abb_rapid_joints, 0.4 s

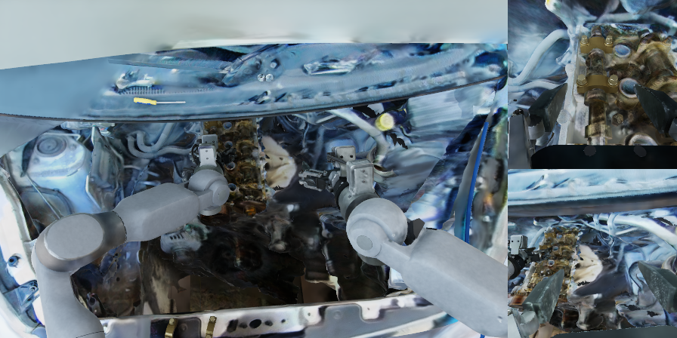R joints -80 -28 65 123 142 -22 43, 546 -219 1116, 81 12 -58, 14 -99 -1, 88. L joints 141 77 -85 -75 -135 -4 -45, 765 47 868, 81 0 -58, 0 -100 1, 78. Camera 49 -42 1960, 50 -2 -87, -7 -100 -1
T_ROB_R: MoveAbsJ [-79.5,-28.0,64.9,123.4,142.1,-21.9,43.1], vmax, fine, tool0;
T_ROB_R: g_MoveTo 88.2;
T_ROB_L: MoveAbsJ [140.6,76.9,-85.3,-74.8,-134.8,-4.5,-45.0], vmax, fine, tool0;
T_ROB_L: g_MoveTo 77.7;

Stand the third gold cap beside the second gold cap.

T_ROB_L: MoveAbsJ [144.7,77.8,-87.3,-69.0,-131.9,-1.9,-43.3], vmax, fine, tool0;
T_ROB_L: g_MoveTo 37.4;
